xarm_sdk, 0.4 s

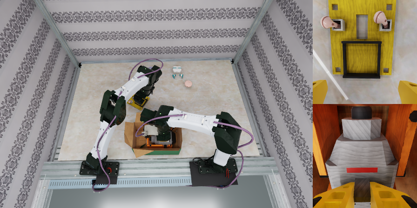R 139 -29 105, 0 -3 -100, 100 -1 0, 15. L 400 86 78, 12 23 -96, 85 -53 -2, 77. Camera -151 2 956, 49 0 -87, -2 -100 -1
right.set_servo_cartesian([138.8, -28.9, 104.9, 179.9, 1.6, 89.2])
right.set_gripper_position(137)
left.set_servo_cartesian([400.1, 86.0, 77.8, -179.0, -15.2, 57.9])
left.set_gripper_position(699)

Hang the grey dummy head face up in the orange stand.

right.set_servo_cartesian([138.8, -29.0, 94.4, 179.9, 1.0, 88.6])
right.set_gripper_position(0)
left.set_servo_cartesian([400.3, 86.2, 77.8, -179.0, -15.3, 57.9])
left.set_gripper_position(705)
